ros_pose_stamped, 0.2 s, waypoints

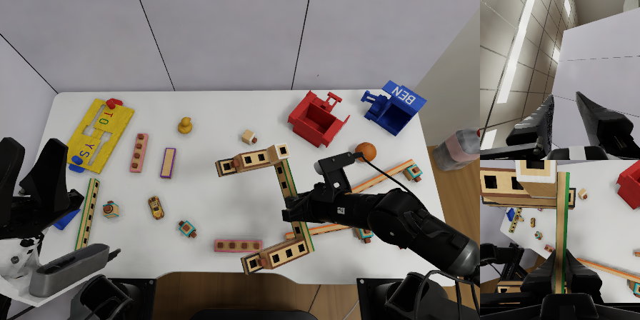R 189 -81 231, 32 55 -77, 35 -82 -44, 15. L 136 216 591, 70 -51 51, 42 -29 -86, 41. Camera 12 8 854, 40 3 -92, 0 -100 -4
right_pose: {position: {x: 0.1885, y: -0.0807, z: 0.2307}, orientation: {x: -0.932, y: -0.129, z: -0.211, w: 0.266}}
right_gripper: {position: 0.0153}
left_pose: {position: {x: 0.1357, y: 0.2159, z: 0.5912}, orientation: {x: -0.224, y: 0.444, z: -0.770, w: 0.399}}
left_gripper: {position: 0.0409}

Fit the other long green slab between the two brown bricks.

right_pose: {position: {x: 0.1937, y: -0.0765, z: 0.2411}, orientation: {x: -0.923, y: -0.130, z: -0.231, w: 0.281}}
right_gripper: {position: 0.0000}
left_pose: {position: {x: 0.1669, y: 0.2158, z: 0.5559}, orientation: {x: -0.254, y: 0.482, z: -0.702, w: 0.459}}
left_gripper: {position: 0.0398}
